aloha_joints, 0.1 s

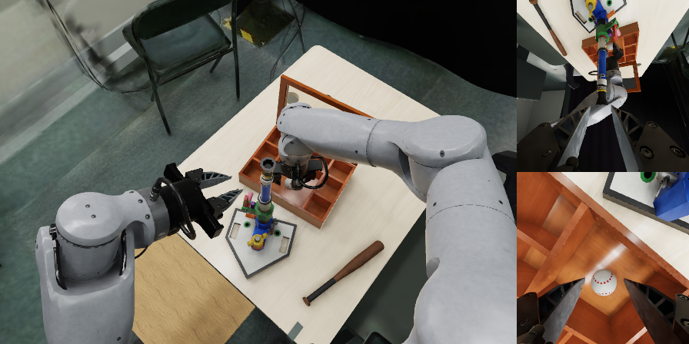R joints -28 -44 -8 -64 -33 -36 48, 429 -308 29, 0 0 -100, 42 91 0, 57. L joints 72 -81 -66 -116 -161 -53 77, 355 -116 345, 12 -86 -50, 99 15 -1, 31. Camera 91 -19 902, 41 -23 -88, -48 -88 0
[1.250, -1.422, -1.160, -2.032, -2.810, -0.925, 1.350, 0.40, -0.485, -0.772, -0.140, -1.114, -0.580, -0.622, 0.834, 0.73]

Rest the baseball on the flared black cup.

[1.250, -1.422, -1.160, -2.032, -2.810, -0.925, 1.350, 0.41, -0.485, -0.772, -0.140, -1.114, -0.580, -0.622, 0.832, 0.22]
